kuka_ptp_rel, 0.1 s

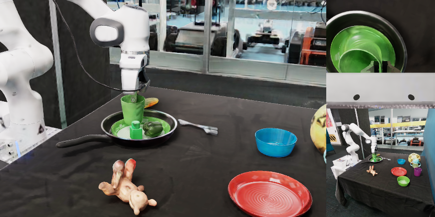R joints -1 -22 14 -154 1 134 41, 378 78 105, 0 -8 -100, -28 96 -7, 5. Camera 913 -956 528, -36 86 -37, 92 39 0

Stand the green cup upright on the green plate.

PTP_REL {A1 -0.05, A2 0.64, A3 0.07, A4 -0.21, A5 -0.18, A6 0.83, A7 0.14}
GRIP(0.0)
